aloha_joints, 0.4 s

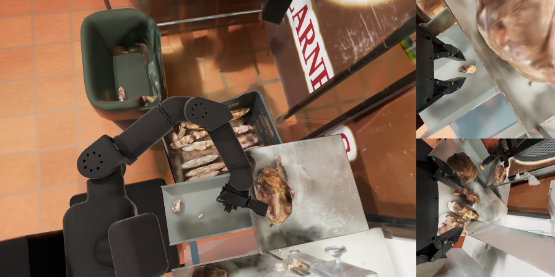R joints 32 -23 -79 -153 -17 73 80, 266 -442 148, 76 30 -58, 37 -93 1, 108. L joints -104 29 -116 -100 150 45 51, 399 64 -45, 9 -5 -99, -53 -85 0, 53. Camera 194 59 1148, 13 23 -96, 98 -18 9
[-1.813, 0.507, -2.023, -1.752, 2.626, 0.792, 0.888, 0.49, 0.552, -0.403, -1.381, -2.668, -0.291, 1.269, 1.404, 1.00]

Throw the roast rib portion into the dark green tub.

[-1.799, 0.501, -2.026, -1.741, 2.611, 0.787, 0.879, 0.48, 0.552, -0.403, -1.381, -2.668, -0.291, 1.269, 1.404, 1.00]
